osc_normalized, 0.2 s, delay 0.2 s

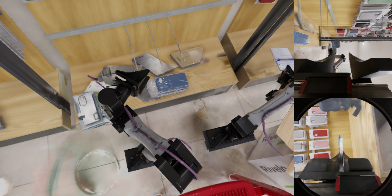R 259 -638 156, 63 -77 -11, -6 9 -99, 9. L 263 151 418, 72 -70 0, 1 1 100, 49. Camera -81 225 1076, 35 -8 -93, -23 -97 0

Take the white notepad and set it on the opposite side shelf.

[0.030, -0.010, -0.151, 0.023, 0.017, 0.036, 1.00, 0.000, 0.000, 0.000, 0.000, 0.000, 0.000, -0.15]
